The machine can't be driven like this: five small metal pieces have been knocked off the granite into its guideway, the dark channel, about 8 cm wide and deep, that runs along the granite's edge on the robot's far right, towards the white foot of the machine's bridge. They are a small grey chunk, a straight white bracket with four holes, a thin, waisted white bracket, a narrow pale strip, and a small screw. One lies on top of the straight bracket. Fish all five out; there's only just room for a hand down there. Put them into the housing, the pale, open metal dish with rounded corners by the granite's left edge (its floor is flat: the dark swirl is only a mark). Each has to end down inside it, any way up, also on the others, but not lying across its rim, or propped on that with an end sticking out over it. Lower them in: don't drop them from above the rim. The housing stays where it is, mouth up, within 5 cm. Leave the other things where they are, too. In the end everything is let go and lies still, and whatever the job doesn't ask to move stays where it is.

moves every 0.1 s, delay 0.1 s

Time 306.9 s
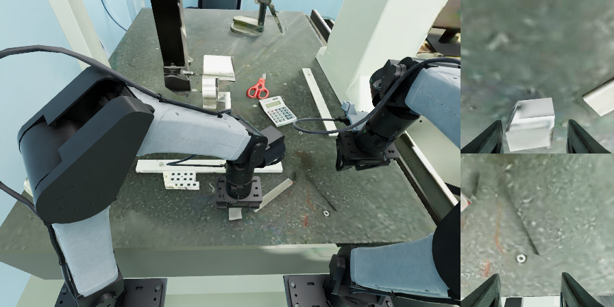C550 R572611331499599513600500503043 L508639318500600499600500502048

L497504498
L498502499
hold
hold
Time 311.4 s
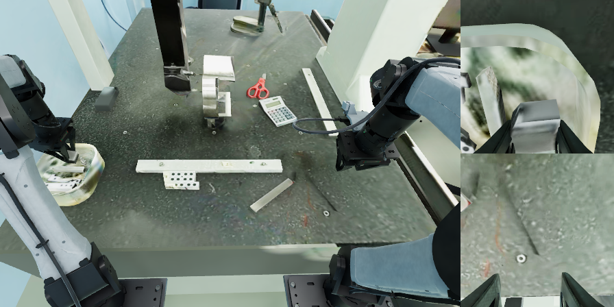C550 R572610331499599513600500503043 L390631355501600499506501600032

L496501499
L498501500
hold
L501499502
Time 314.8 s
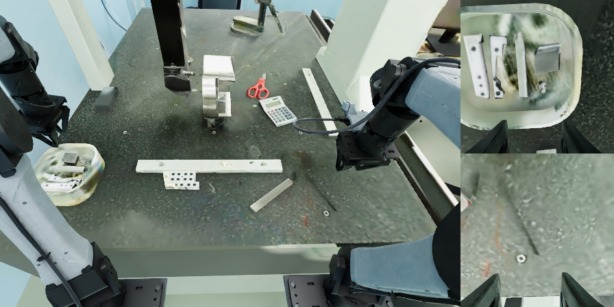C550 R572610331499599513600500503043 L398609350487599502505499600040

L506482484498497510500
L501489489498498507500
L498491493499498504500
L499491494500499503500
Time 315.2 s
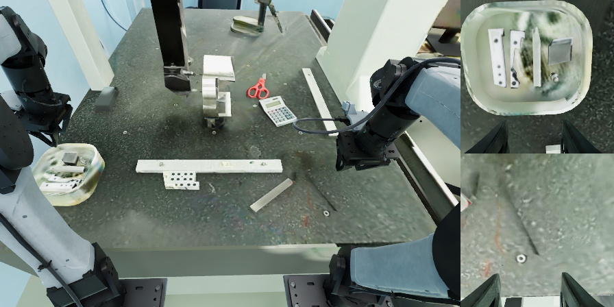C550 R572610331499599513600500503043 L401605346479598500503501600040

L500491495
L500491495
L500492496
L500493497
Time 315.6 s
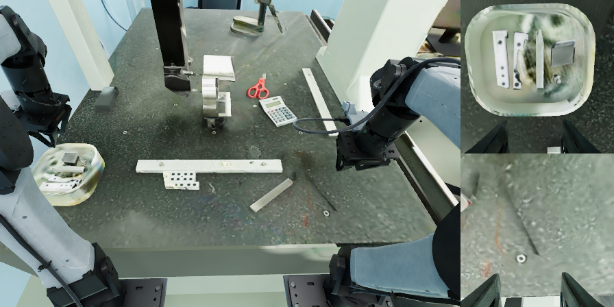C550 R572610331499599513600500503043 L400604345478597499503501600040

L501496499
hold
hold
hold
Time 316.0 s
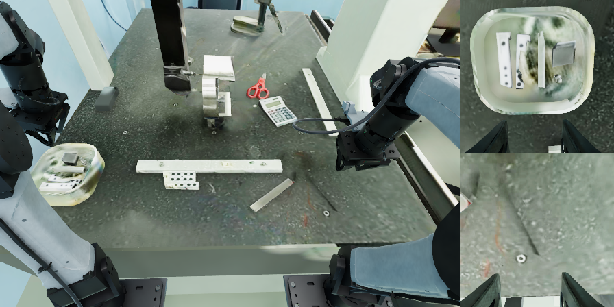C550 R572610331499599513600500503043 L401602345476597500503501600040

hold
hold
hold
hold
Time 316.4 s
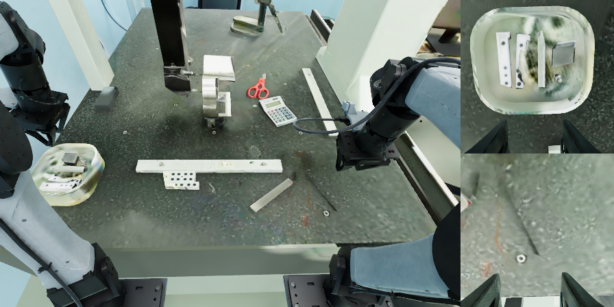C550 R572610331499599513600500503043 L401602345477597500503501600040

hold
hold
hold
hold
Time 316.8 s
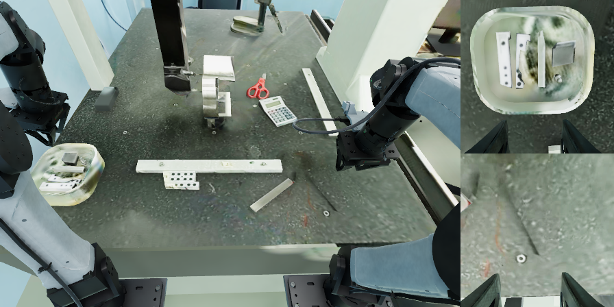C550 R572610331499599513600500503043 L401602345477597500503501600040

hold
hold
hold
hold
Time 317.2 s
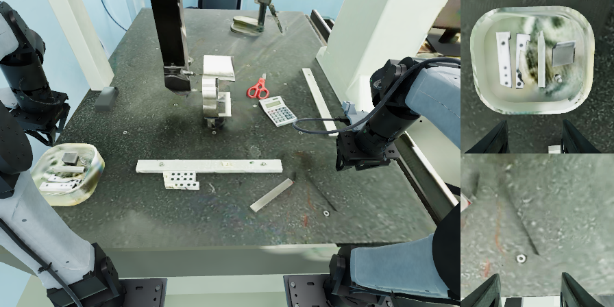C550 R572610331499599513600500503043 L401602345477597500503501600040

done
